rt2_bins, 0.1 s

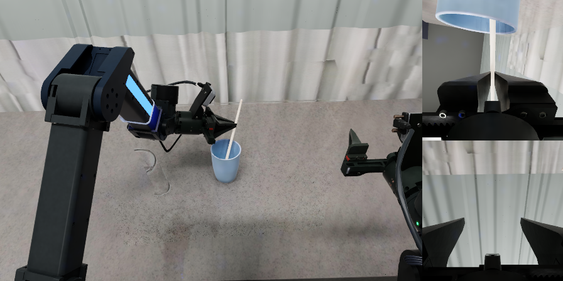R 246 -263 296, 100 -3 -5, 3 100 1, 84. L 452 -28 166, 16 -95 -25, 97 20 -14, 5. Camera -146 42 664, 74 -2 -68, -6 -100 -3

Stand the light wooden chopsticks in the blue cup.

0 128 128 128 128 128 128 0 128 128 127 128 128 128 255
